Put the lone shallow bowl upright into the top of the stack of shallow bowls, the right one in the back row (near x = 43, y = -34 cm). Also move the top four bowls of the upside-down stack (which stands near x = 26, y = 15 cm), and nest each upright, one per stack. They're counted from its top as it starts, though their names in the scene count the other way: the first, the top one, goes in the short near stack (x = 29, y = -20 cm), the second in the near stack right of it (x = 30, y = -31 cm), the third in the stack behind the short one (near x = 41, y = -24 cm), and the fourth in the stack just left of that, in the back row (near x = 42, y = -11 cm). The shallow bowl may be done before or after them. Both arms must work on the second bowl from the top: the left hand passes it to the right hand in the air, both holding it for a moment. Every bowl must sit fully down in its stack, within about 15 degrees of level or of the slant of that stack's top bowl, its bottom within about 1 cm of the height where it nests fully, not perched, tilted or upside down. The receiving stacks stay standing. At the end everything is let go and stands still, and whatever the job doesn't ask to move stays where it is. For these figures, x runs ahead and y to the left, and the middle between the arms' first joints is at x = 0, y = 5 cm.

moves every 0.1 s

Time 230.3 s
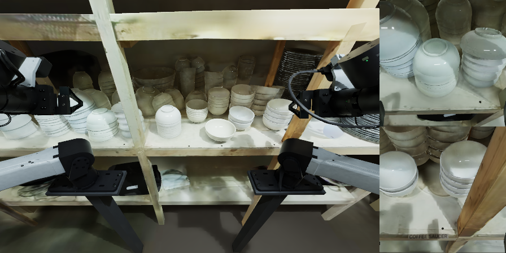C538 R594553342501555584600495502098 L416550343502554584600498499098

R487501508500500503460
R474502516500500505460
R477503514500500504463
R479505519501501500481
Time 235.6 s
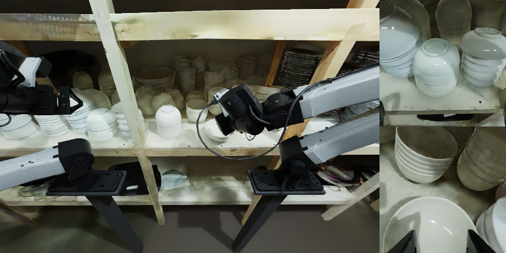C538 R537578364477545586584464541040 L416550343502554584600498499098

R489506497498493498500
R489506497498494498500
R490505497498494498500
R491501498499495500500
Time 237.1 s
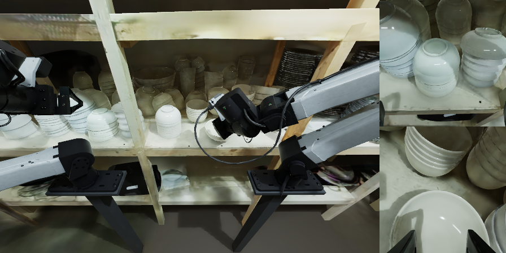C538 R536581363476548584579460545040 L416550343502554584600498499098

R495496499500497502500
R495497499500498502500
R496497499
R496497500
R496497500
R496497500
R496497500
R497497500
R497497500
R496497500
R496497500
R497497500
R497497500
R486505503
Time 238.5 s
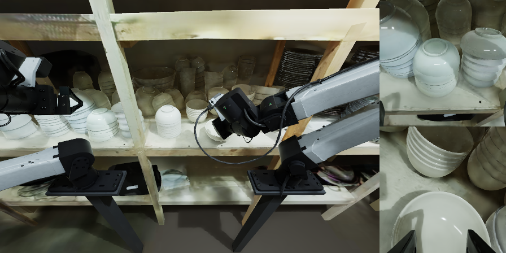C538 R535581363475547584580461546040 L416550343502554584600498499098

R476514506
R473521507
R477521505
R479512505
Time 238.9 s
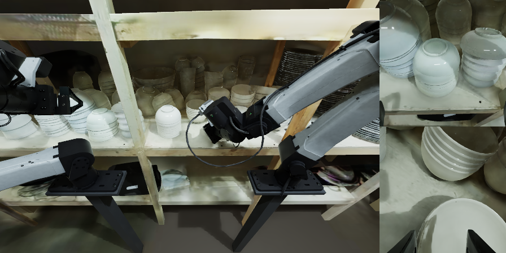C538 R528589365476548584579459546040 L416550343502554584600498499098

R483509505
R486506505
R489503504
R493503504
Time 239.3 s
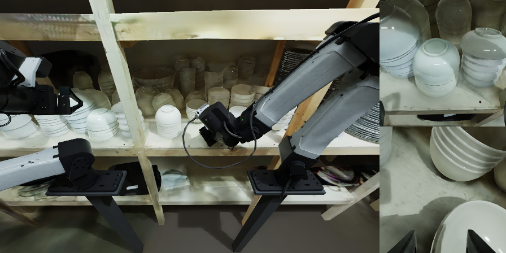C538 R525592366475548584579460546040 L416550343502554584600498499098

R496504504
R499506503
R501507502
R501506502
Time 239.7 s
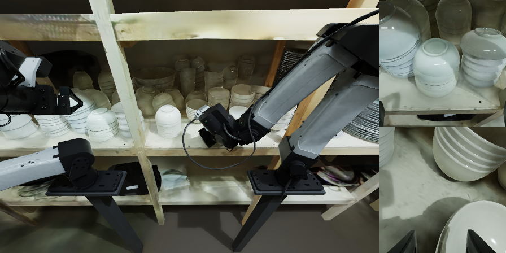C538 R525594366474547584579461547040 L416550343502554584600498499098

R500505503
R500505503
R501505503
R500504502
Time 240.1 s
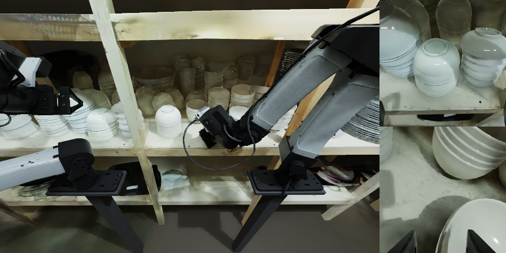C538 R525595367474547584579461547040 L416550343502554584600498499098

R500502502
R499501502
R499500502
R499500502
R499500502
R498500502
R498500502
R499500502
R499500502
R498500502
R498500502
R498499502
R498499502
R498499502
R498499502
R498499502
R498499502
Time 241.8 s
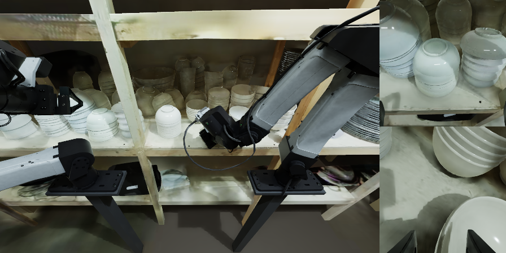C538 R525596367474548584579461547040 L416550343502554584600498499098

R498499501
R498499501
hold
hold
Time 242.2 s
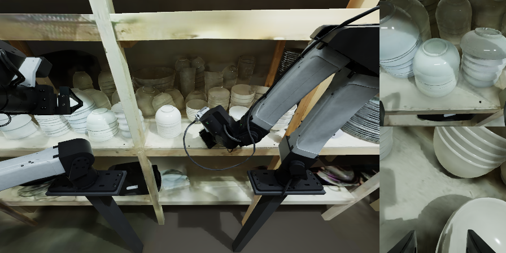C538 R525596367474548584579461547040 L416550343502554584600498499098

R499499501500500501460
R499499501500500501460
R499499500500500500486
R499500499499499500493
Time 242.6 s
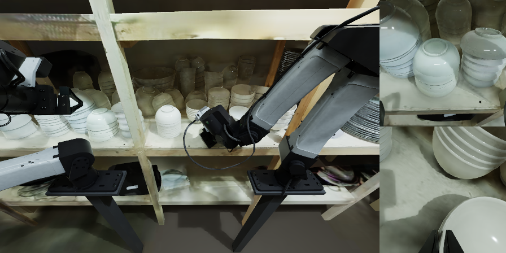C538 R525595367474548584579461547007 L416550343502554584600498499098

R499500500499499500493
R499500500499499500493
R502493498498500497493 L514504506498505497500
R506487497497500494493 L527509511496510495500
R504484498498500497493 L527509511496509495500
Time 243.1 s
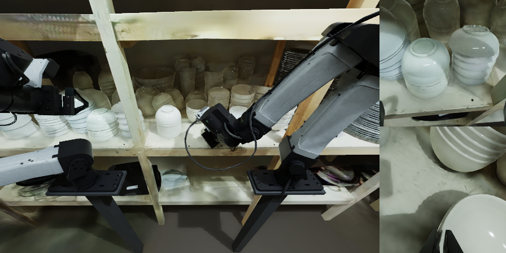C538 R528595366477552582576456549007 L420552345510556582599496490098

R496471503502500503493 L530511509495507494500
R490456507506501507493 L533511509496506493500
R488454510508503508493 L527510507496505494500
R486444508512501511493 L527509504497502494500
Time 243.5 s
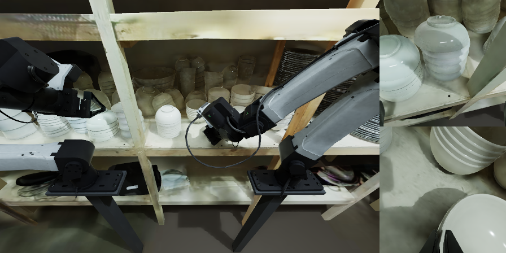C538 R527590365474553581576459551007 L431556347523560576597491478098

R488441502514499511493 L528508503498500493500
R491442500515499510493 L526509502499501495500
R497440502516499511493 L528511497499502498500
R504440505516499511493 L534510493499503498500
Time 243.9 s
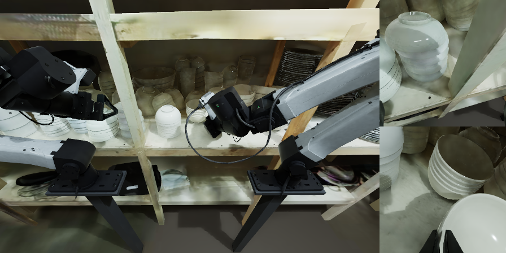C538 R525577365465541584578463550007 L441560347530562573595490470098

R507446506515500510493 L530505496500498495500
R517455510514501507493 L530500497502490489500
R527464515513503505493 L530498496502491489500
R525469514512502505493 L527500495503494493500
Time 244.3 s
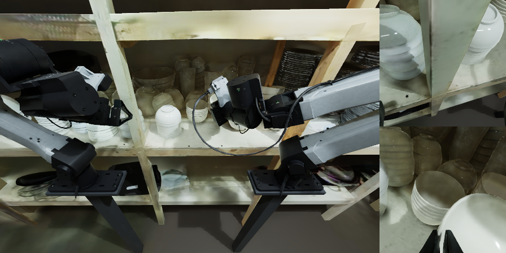C538 R530565368462526589583466545007 L452561344530562573595487472098

R524469513512501505493 L528501495503493495500
R526472513512500505493 L532501495503493496500
R522475511511500505493 L528501496503494498500
R523473509513499506493 L529501499503493499500
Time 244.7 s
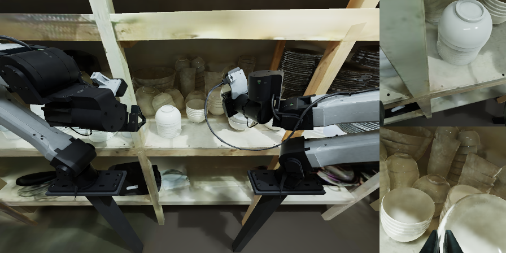C538 R540558373465514593587468537007 L462564342526561575597488477098

R524473507514499507493 L534500501502492497500
R522475505513499506493 L530497502502493498500
R521471504514498507493 L530497507502492499500
R523468503516497508493 L533498512502491498500
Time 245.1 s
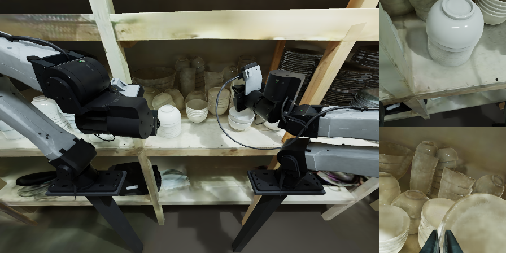C538 R550552377470499595592472529007 L472567342518561577598489485098

R518472501515497507493 L529497512502492499500
R518473502514496506493 L524499518503493501500
R520472504513497506493 L526498523503492500500
R519473503512497506493 L523497523503494501500
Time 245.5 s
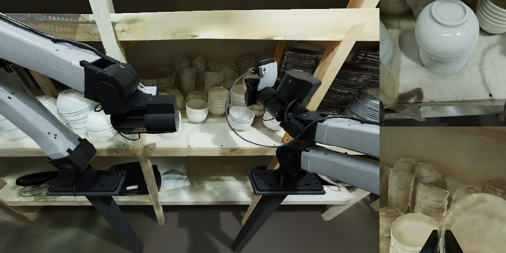C538 R561547381477486596595475520007 L480570348509561579599490496098

R519478504509498506494 L518496524504495503500
R522485507505500505494 L515495526504495503500
R528489511502504504494 L515496529504494503500
R519490509502502503494 L512495523504496502500
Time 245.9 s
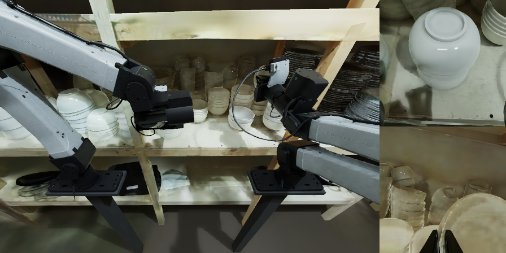C538 R573547385486484598597479511007 L484572355501560580600494503098

R505486503504498503494 L510495527504496502500
R496481498506496502494 L509495530504495502500
R494481497506496501494 L508495532503495503500
R496481497506497501494 L506494522503497503500
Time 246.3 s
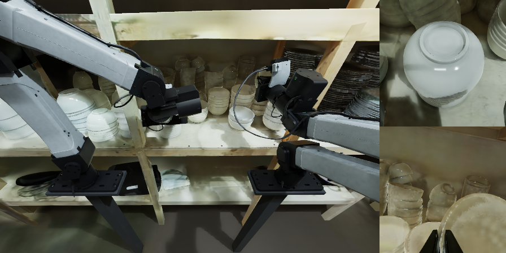C538 R573548386485485598597480512007 L485574363495559580599496510098

R497481497506498501494 L505493519503498502500
R498481497506498501494 L505493519503498501500
R498480497506498501494 L505494520503497501500
R498481497506498501494 L504494517503498502500
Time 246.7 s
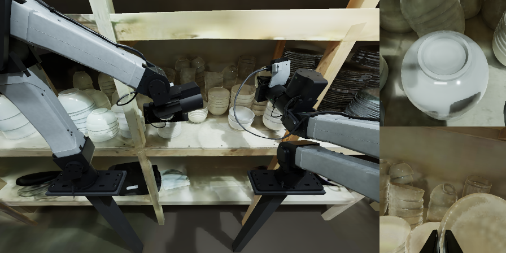C538 R573548386484485598597480512006 L485575368491559580599498512098

R498480497506498501494 L505493515503498501500
R498480497506499501494 L505492514503498500500
R498480497506499501494 L505492515503498500500
R498480497506499501494 L505493514503498500500
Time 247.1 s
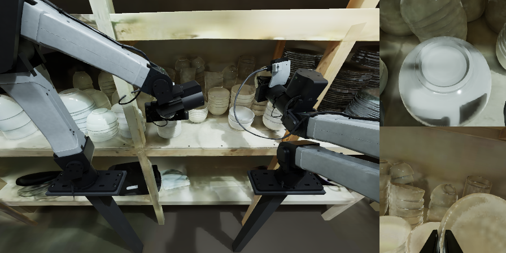C538 R573548386484485598597480513006 L485576371489559580599500514098

R498480497506499501494 L504493513503499500500
R499480497506499501494 L505492510503499500500
R499480497506499501494 L504491508503499500500
R498480497506499501494 L504492506503499500500
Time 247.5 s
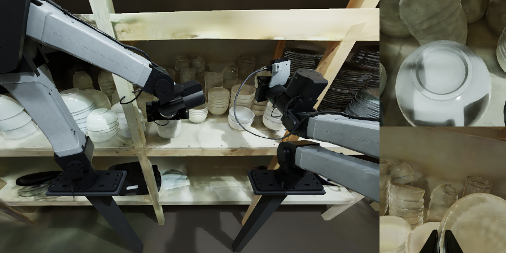C538 R573548386484485598597480513006 L485576372488559580599500515098

R498480497506499501494 L503491506503499500500
R498480497506499501494 L503491506503499500500
R498480497506499501494 L503491506503499499500
R499480497506499501494 L503491506503499499500
R499480497506499501494 L503491506503499500500
R498480497506499501494 L503491506503499500500
R498480497506499501494 L503491506503499500500
R498480497506499501494 L503492506503499500500
R499480497506499501494 L503492506503499499500
R499480497506499501494 L502493505
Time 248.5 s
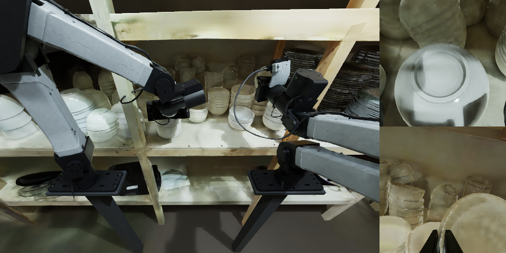C538 R573548386484485598597480513006 L486575373488558580599500515098

R498480497506499501494 L502494504
R498480497506499501494 L502494504
R498480497506499501494 L502494504
R499480497506499501494 L502494504
R499480497506499501494 L502494504
R498480497506499501494 L502494504
R497480497506499501494 L502495503
R498480497506499501494 L502496502
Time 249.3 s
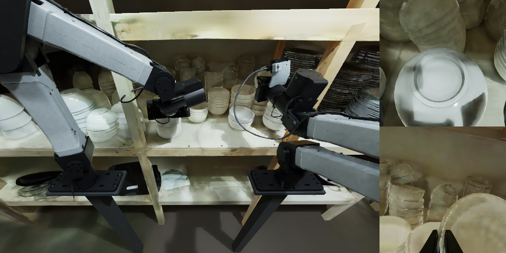C538 R573548386484485598597480513006 L486574374488557581599499516098

R499480497506499501494 L501498501
R499480497506499501494
R498480497506499501494
R498480497506499501494
R491474509508498495494 L499502505
R485468521509497490494 L498504509
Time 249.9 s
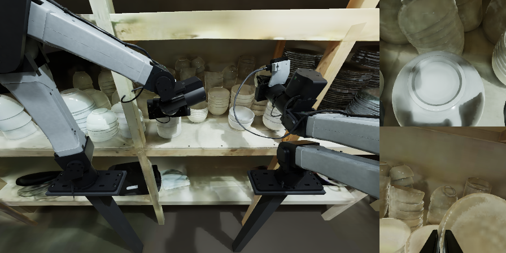C538 R572547387483485597597479513006 L486574375488556582599497516098

R485470521508497489494 L496505507
R490464526507499489494 L493509506499501503500
R493457531508499490494 L492512507498502503500
R494453525510498493494 L490514504498501504500
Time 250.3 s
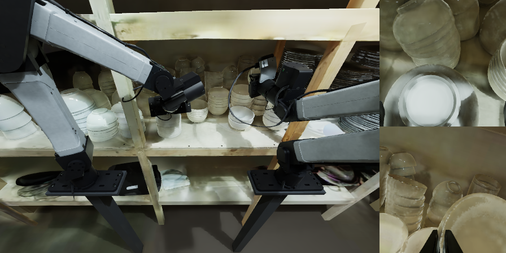C538 R570548397481492598594470516006 L486573379489555583598495517098

R498460526508499494494 L489516502497502506500
R502469531505500495494 L490516503497502504500
R503470528505500496494 L490516502496502504500
R505474528504500496494 L491516499496502504500
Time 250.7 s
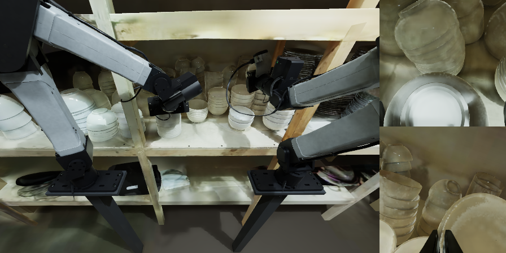C538 R571549406482498598593467517006 L485575382488554583599496517098

R507478531502499496494 L494515496496502503500
R506480528502499496494 L495515495496502503500
R509487527498500496494 L495515495496501503500
R511493528495500496494 L494516495496501502500
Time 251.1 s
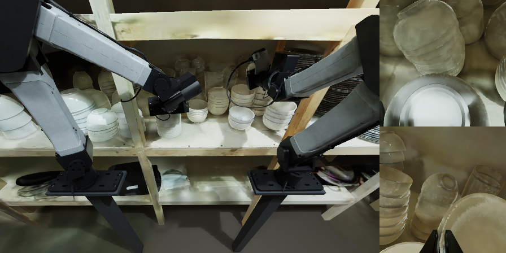C538 R574551414483506598592466518006 L485575382488554583599497516098

R511493525495500497494 L494517495496501502500
R514491519494500498494 L494517495496501502500
R517487515492500498494 L494517495496501503500
R517482510493500498494 L495518495495501503500
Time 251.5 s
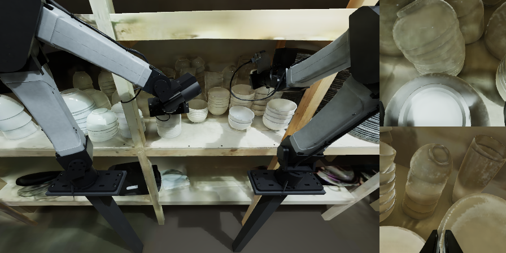C538 R581558419488525596593468520006 L485576383488554583599496516098

R514474507496499498494 L494519495495501503500
R509471505499499498494 L494519495496501502500
R506473504500498498494 L494518495496502502500
R503476503500498498494 L494519495496502503500
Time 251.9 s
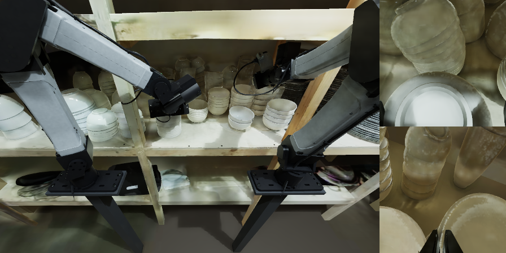C538 R585560418489538592593471523006 L485577383488554584599496516098

R502480502500498498494 L494518495495501503500
R501479503502498498494 L494517494495501503500
R501482503502499499494 L494517494495501502500
R501484503502499499494 L494516494496501502500
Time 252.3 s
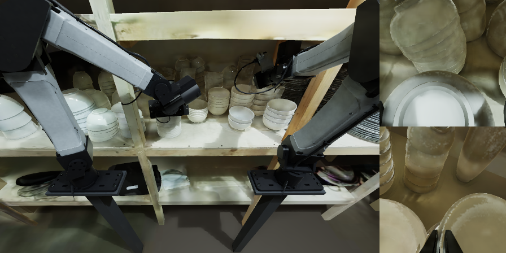C538 R585561417488542590592472526006 L485578383488554583599497516098

R501486503501500499494 L494517494496501502500
R501487503501500499494 L494517494496501502500
R501489503500500500494 L494517495496501503500
R501492503499500500494 L494517495496501503500
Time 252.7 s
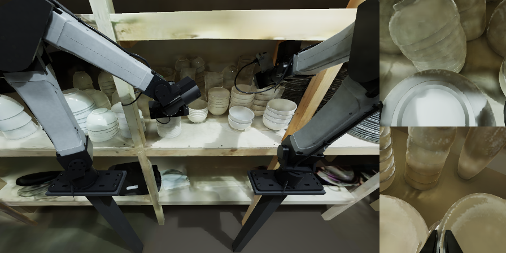C538 R585562417488544589592472527006 L485579383488554583599497516098

R500492503 L494517495496501503500
R501491504 L494515494496501502500
R500490504 L494515494496501502500
R500489504 L494514494496501502500
R500489504 L494514494496501502500
R500489504 L494514494496501502500
R500489504 L494514494496501502500
R500489504 L494514494496501502500
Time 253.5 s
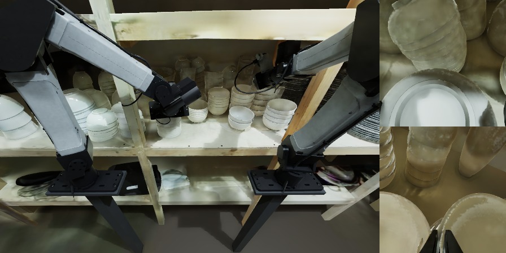C538 R585562417488546588592472527006 L485580383488554583599497516098

R500489504 L494514494496501502500
R500489504 L496511496496501502500
R500489503 L498507497
R500489503 L499504498
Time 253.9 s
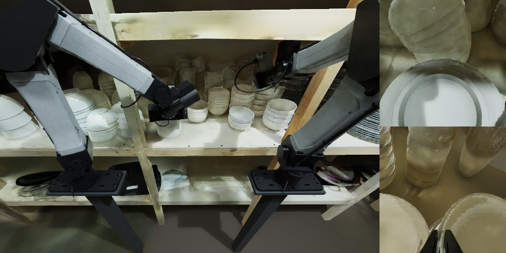C538 R585562417488546588592472527006 L484582382488556582599499516098

R500491502 L499503499
R500492502 L498503499
R500492502 L498502499
R500492502 L498502499
R500492502 L498502499
R500492502 L499502499
R500493501 L499502499
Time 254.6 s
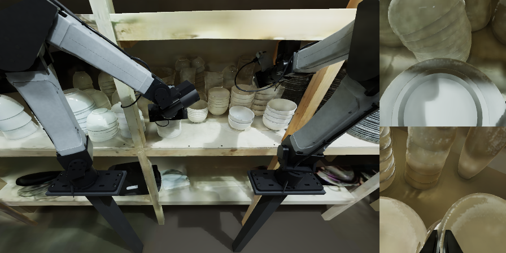C538 R585561418488546588592472527006 L484582382488557581599499516098

R500495501 L499502499
R500495501 L499502499
R500495501 L499502499
R500495501 L499502499
R500495501 L499501499
R500495501
R500496500
R500496500
R500496500
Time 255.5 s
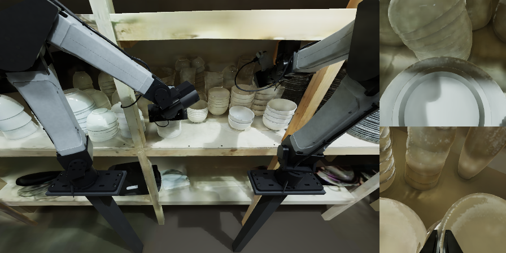C538 R585561418488545588592472527006 L483583382488557581599499516098

R500496500
R500496500501500500518 L500500500500500500462
R500496500501500500518 L500500500500500500462
R500498500500499500513 L500500500500500500470
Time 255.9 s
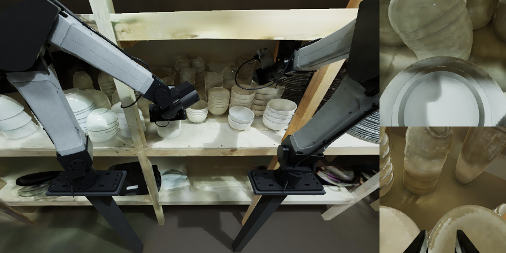C538 R586558419488543589592471526023 L483583382488557581599499516091

R499507497 L500500500500500500470
R500510496 L500500500500500500470
R500512495497500500500
R499512495497500500500
R499512495497500500500
R499512495497500500500
R499512495497500500500
R499512495497499500500
R499512495497499500500
R499512495497499500500
R499512495497500500500
R499512495497500500500
R499512495497500500500
R499512495497500500500
R499512495497500500500
R500512495497500500500
R500512495497500500500
R500511495497500500500
R499512495497499500500
R499512495497499500500
R499511495497499500500
R499512495497500500500
R499512495497500500500
R499512495497500500500
R500511495497500500500
R500512495497500500500
R499511495497499500500
R499512495497499500500
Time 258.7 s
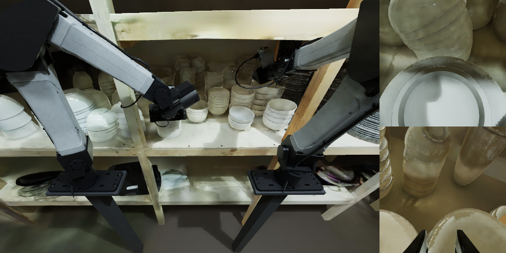C538 R586557419488542590592471526023 L483583382488557581599499516090

R498502490501499501516 L503494501
R498492484504500502516 L506488503
R484490490507498507508 L509480504
R470493500508496511500 L511472506502500498490
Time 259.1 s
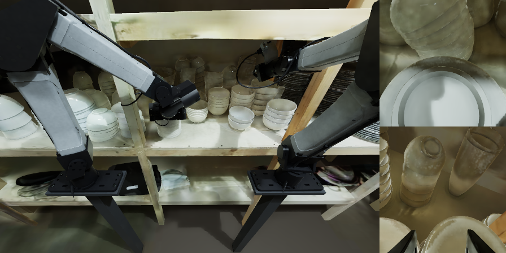C538 R584549417487532594592469523039 L483582381486559580599503515090

R465507504504495514500 L512469507503500496490
R460516503500493517500 L513458508509500496490
R458520504498493520500 L515446509514500495490
R465524502496494517500 L513446510515499495490
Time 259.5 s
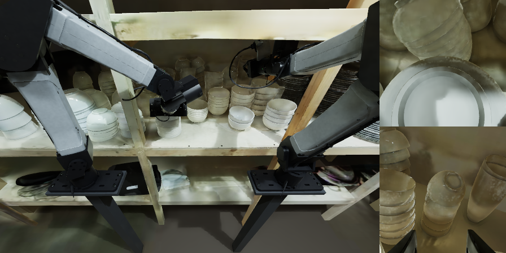C538 R572546420477519595594480527039 L484578382485558580599506514090

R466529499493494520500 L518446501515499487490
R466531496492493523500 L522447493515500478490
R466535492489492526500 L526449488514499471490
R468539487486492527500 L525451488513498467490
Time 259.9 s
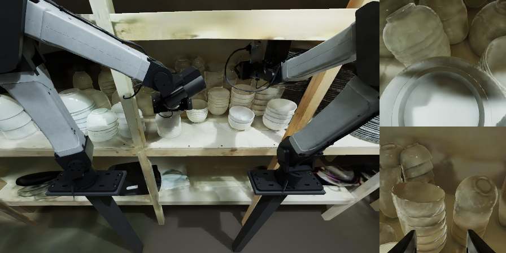C538 R562548419467514593594499533039 L491569379496553585599489511077

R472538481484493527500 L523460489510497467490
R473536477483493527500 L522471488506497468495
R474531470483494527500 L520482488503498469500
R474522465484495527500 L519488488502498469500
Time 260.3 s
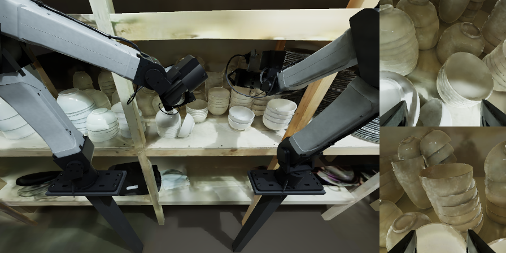C538 R555556412458517589589527537039 L498562376510545589591459511060

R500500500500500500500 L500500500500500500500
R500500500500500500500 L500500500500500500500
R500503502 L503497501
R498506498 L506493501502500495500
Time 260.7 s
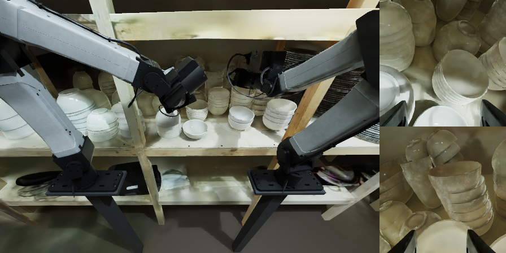C538 R554555411457515589588530537039 L498563376510545589590457511060

R499506498 L503495500
R499506498 L503495499
R499506498 L502497500
R499506498 L500499500500500500500
R499506498 L499501500
R499506498
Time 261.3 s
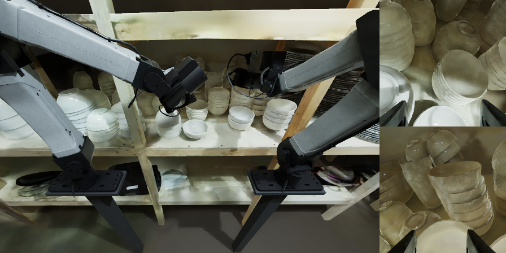C538 R554555411457515589588530537039 L498563376510545589590457511060

R499506498
R499506498
R499505499
R499503499
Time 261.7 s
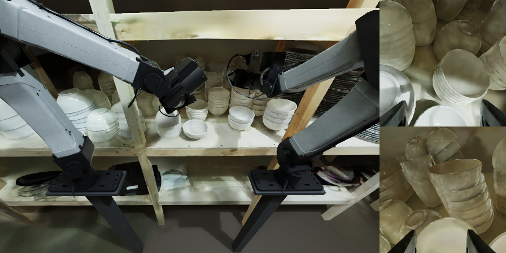C538 R554556411457516589588530537039 L498563376510545588590458511060

R500502500
R500502500
R500502500
R500502500
R500502500
R500502500
R500502500
R500502500
hold
R500502500
R500502500
hold
hold
hold
R500500500
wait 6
R491506489501499496500 L496500492499501503538
R483512478502498492500 L492501484499502506538
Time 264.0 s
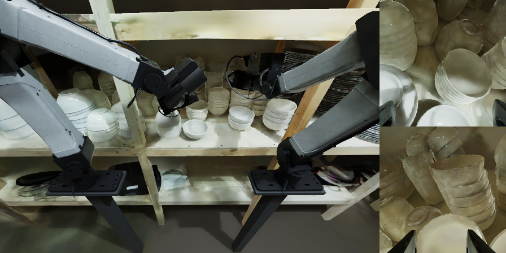C538 R551558408455518588587530538039 L497564375509547588591461511089

R480515472503498488500 L490500479498502506517
R481512473503498486500 L491496477499502504500
R482513475502497486500 L491495479500501503500
R482515475501496486500 L491494480501501503500
